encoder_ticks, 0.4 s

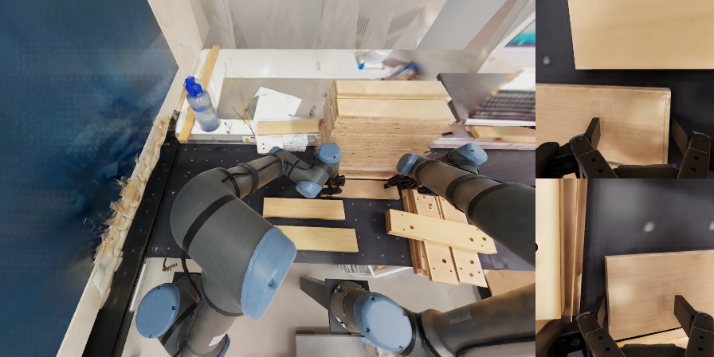R joints -113 -116 -108 -52 104 -204, 474 -574 25, 0 26 -96, 1 96 26, 73. L joints -126 -128 -91 -42 78 143, 464 -266 24, 0 -26 -97, 1 97 -26, 75. Camera 116 -3 811, 44 3 -90, 4 -100 -1
765,734,819,1453,3229,-271,73,617,586,1016,1567,2931,3676,75

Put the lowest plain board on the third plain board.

771,744,813,1449,3230,-264,73,612,586,1027,1559,2933,3671,75
